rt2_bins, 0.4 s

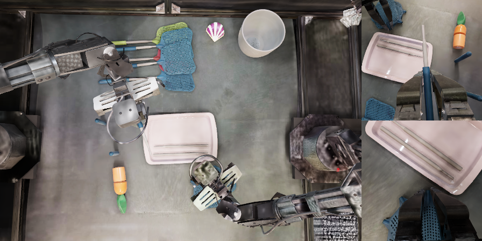R -67 -105 20, 41 34 -85, 64 -77 0, 9. L 63 69 148, -60 -21 -77, -33 94 0, 11. Camera 0 -9 854, 10 -4 -99, 1 -100 4

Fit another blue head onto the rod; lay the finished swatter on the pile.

0 128 128 140 128 128 128 255 125 126 128 126 133 126 255
